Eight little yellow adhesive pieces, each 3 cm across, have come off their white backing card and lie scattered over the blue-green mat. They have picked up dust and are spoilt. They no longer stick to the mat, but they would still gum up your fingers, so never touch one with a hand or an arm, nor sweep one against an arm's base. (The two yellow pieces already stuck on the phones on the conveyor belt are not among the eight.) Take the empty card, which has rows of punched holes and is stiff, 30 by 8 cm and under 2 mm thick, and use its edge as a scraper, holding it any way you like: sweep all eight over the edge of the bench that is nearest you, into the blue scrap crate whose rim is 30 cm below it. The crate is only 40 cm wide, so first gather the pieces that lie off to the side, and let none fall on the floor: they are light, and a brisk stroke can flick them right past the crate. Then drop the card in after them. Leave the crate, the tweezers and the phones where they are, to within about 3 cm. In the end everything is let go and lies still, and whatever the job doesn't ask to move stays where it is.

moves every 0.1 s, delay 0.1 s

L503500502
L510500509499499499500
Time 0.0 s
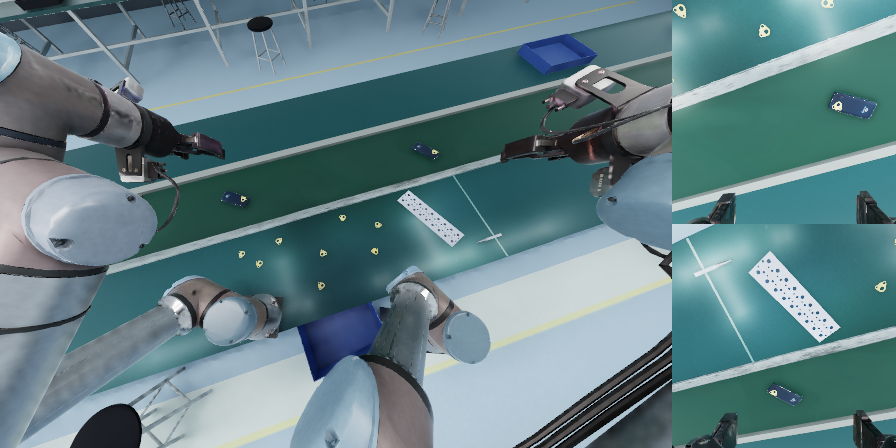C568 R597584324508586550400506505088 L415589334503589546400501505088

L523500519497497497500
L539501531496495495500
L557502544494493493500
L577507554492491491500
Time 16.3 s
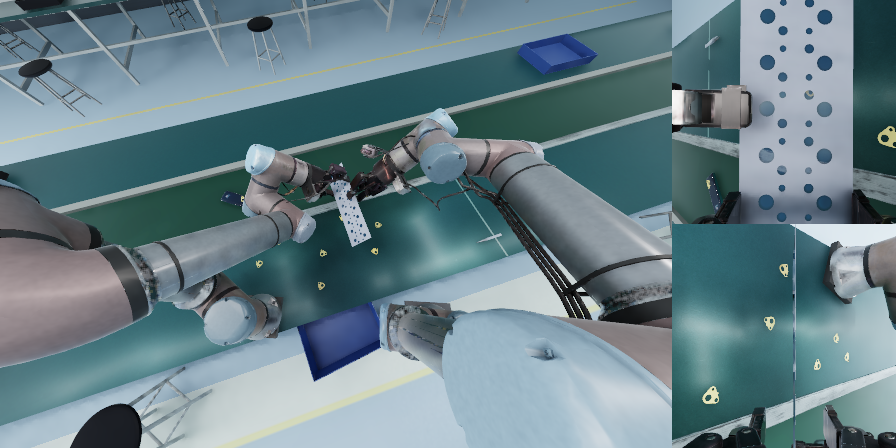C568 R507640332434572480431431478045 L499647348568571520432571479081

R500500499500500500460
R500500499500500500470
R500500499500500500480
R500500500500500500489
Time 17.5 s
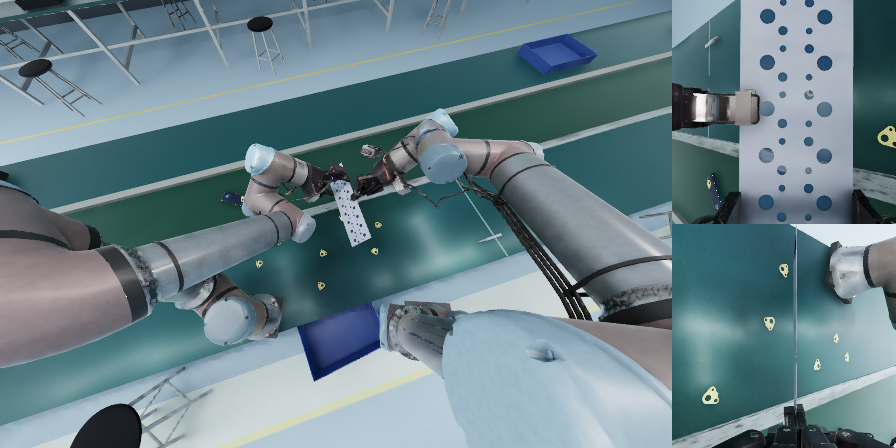C568 R507640332434572480431431478002 L499646348568571520432571479084

L494494498
L496497499
L498499499
hold
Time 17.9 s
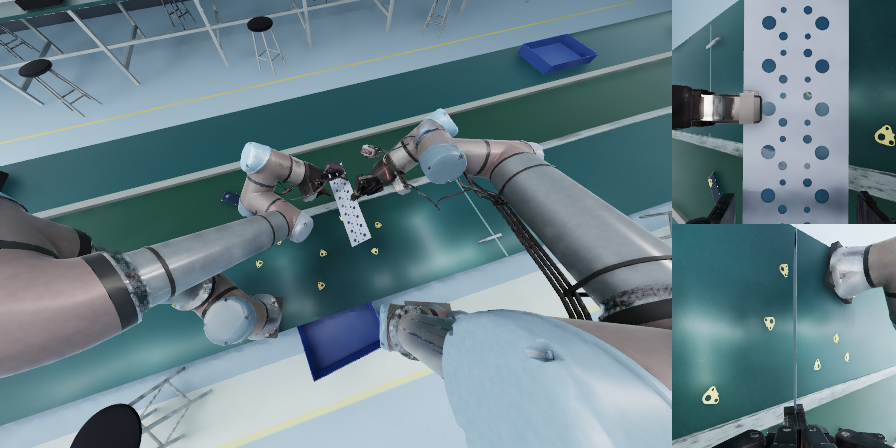C568 R507640332434572480431431478002 L498644347568571520432571479088

hold
L499500502
L493499508500498502500
L484497517500496503500
L472493528500494505500
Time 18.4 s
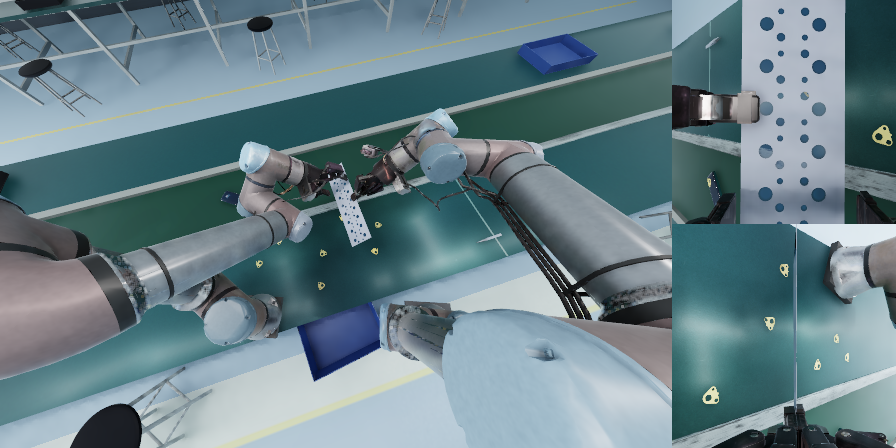C568 R507640332434573480431431478002 L497645348567571520432570478088

L458490539501491508500
L442486547500488510500
L427482553500486512500
L411478555499484514500
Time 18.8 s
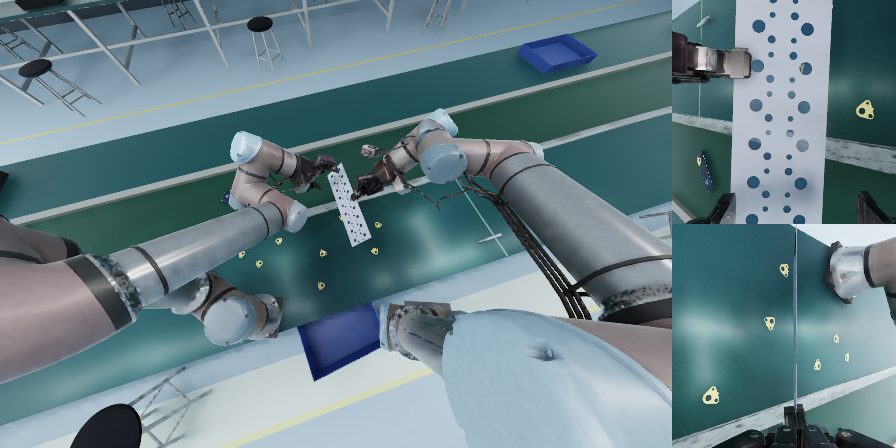C568 R507640332434573480431431478002 L487643356561575525430566473088

L395473554498483515500
L380468549496482516500
L404474535497486513500
L394470527496485513500
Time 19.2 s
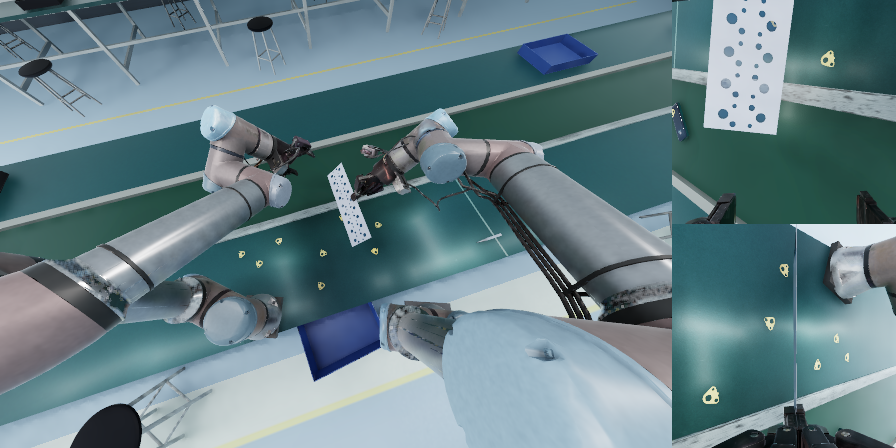C568 R507640332434573480431431478002 L463637368548582531427557462088

L384466517494485514500
L367459507493483516500
L392466502494487512500
L384461490492486513500
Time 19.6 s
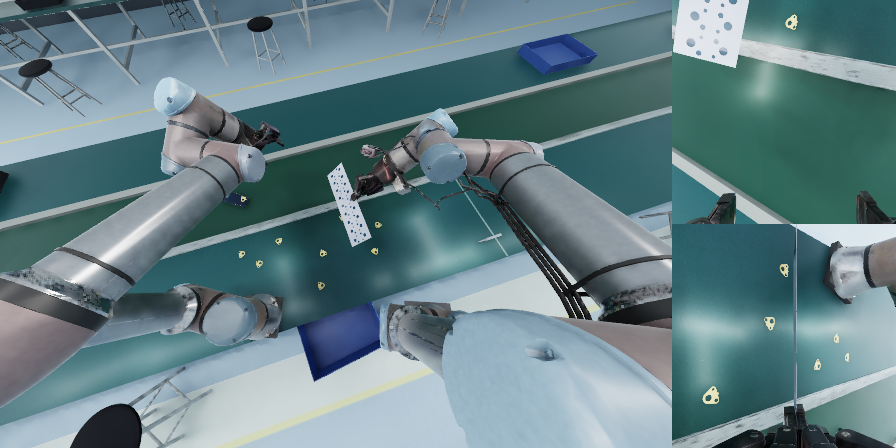C568 R507640332434573480431431478002 L435629372534589532426546450088

L378457477491486513500
L403465479492488510500
L394460466491487511500
L390456452489487511500
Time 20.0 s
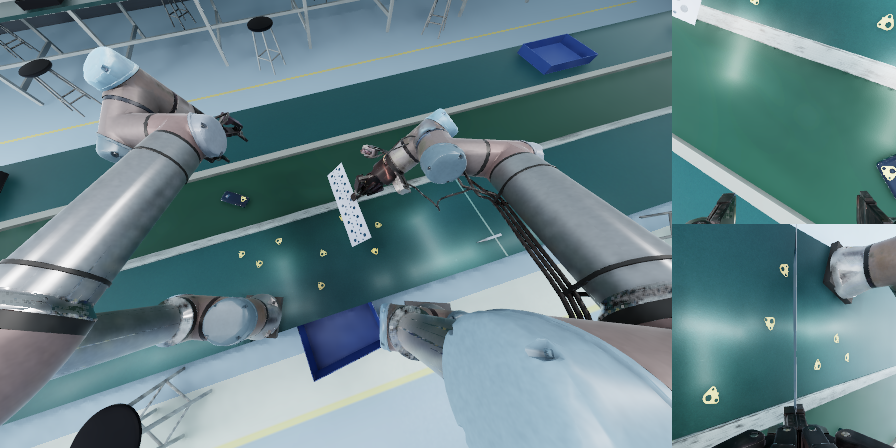C568 R507640332434573480431431478002 L408620368521594528429535439088

L413464459491490509500
L408459446490489509500
L408455434489489508500
L405451420487488508500
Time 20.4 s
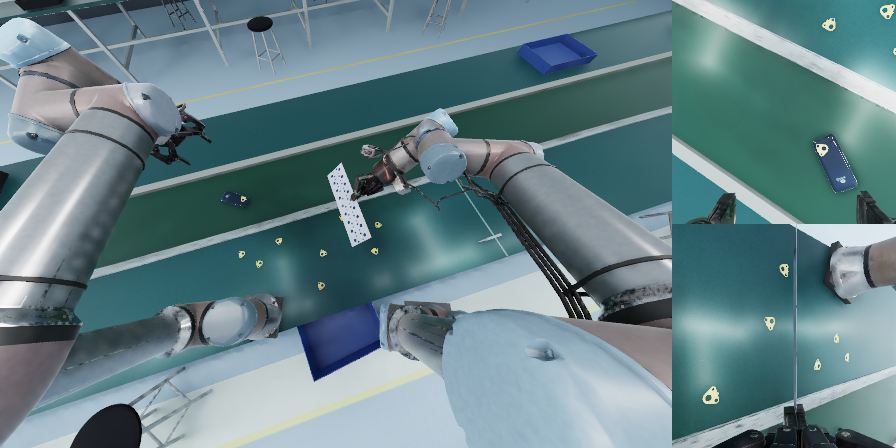C568 R507640332434572480431431478002 L385611356511597522433523430088

L427460434490491506500
L432460428489491506500
L440460424489491505500
L444460420489491504500
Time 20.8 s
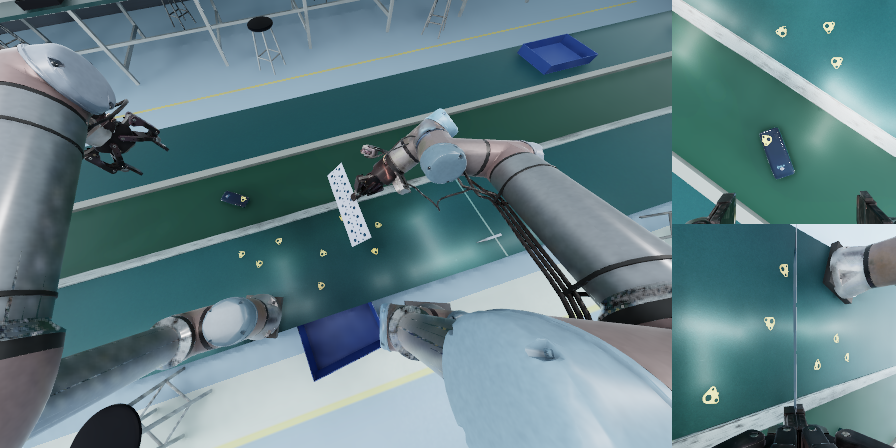C568 R507640332434572480431431478002 L366601338505599513438513422088

L450461419489492504500
L459465426490493503500
L468471438492494502500
L478478454494496502500
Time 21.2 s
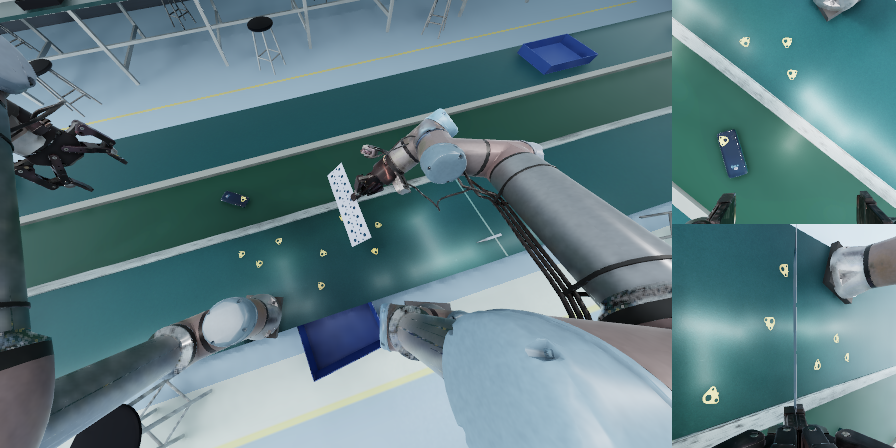C568 R507640332434572480431431478002 L354592319501600503443504418088

L486486471497497501500
L492491484
L496495493
L498497497
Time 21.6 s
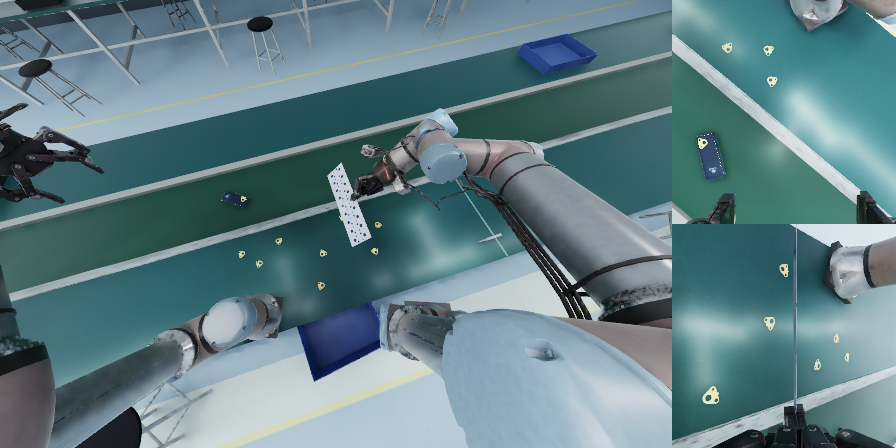C568 R507640332434572480431431478002 L350588310501600500446500416088

L498498499
L499499500
L499499501
hold
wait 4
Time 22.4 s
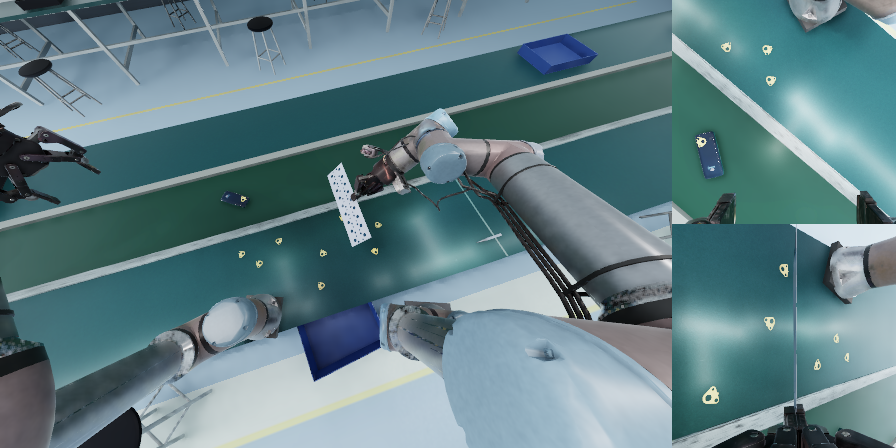C568 R507640332434572480431431478002 L350587309500600500446500416088

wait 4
R503504499500499498499
R512516495501498493499
R526533491503497486499
R543550487506496477499
R561564485509496468499
R577571485511496461499
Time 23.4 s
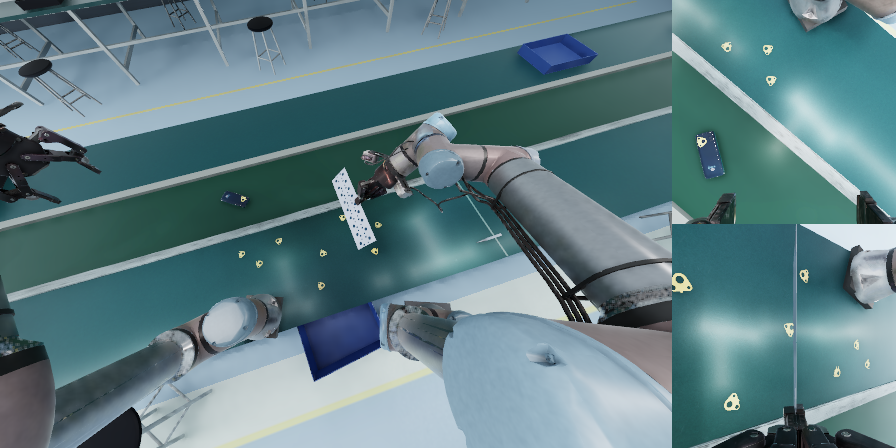C568 R513647330442579481425439475002 L350587309500600500446500416088

R589571486513498456499
R597564487514500454499
R598552489514502455499
R592539490514503458499
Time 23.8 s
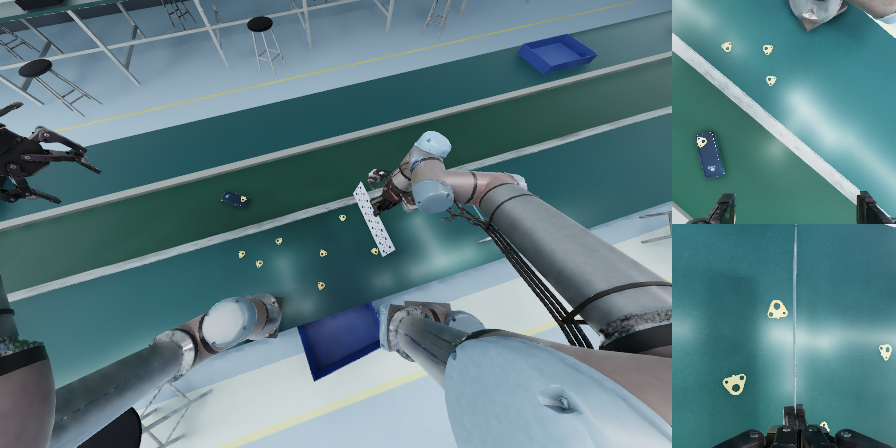C568 R533665327473596489410471468002 L350587309500600500446500416088

R580526492512504465499
R560516493510504473499
R540508495506503483499
R523504497504502490499
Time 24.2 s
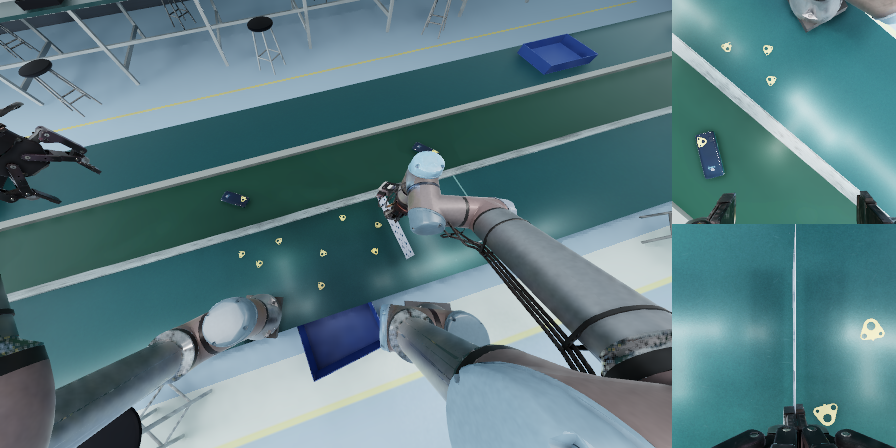C568 R553673326503600501405503469002 L350587309500600500446500416088

R512502499502501495499
R506501500
R503500500
hold
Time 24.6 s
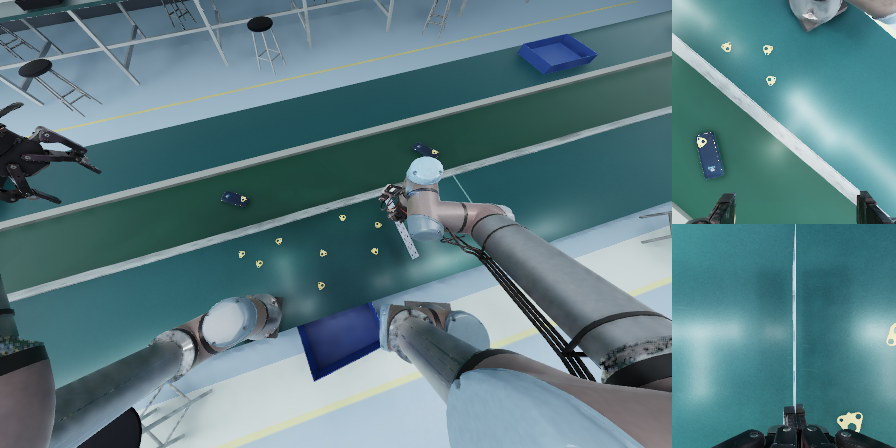C568 R557673325509600503405510470002 L350587309500600500446500416088

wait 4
R499505500
R499509500
R499513500
R499512500
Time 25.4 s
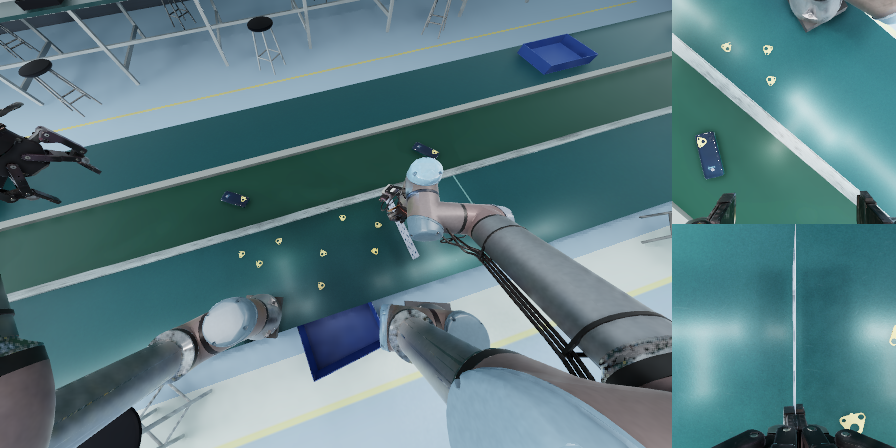C568 R557674326510599504405510471002 L350587309500600500446500416088

R496510499
R494507498
R491505497
R490504497
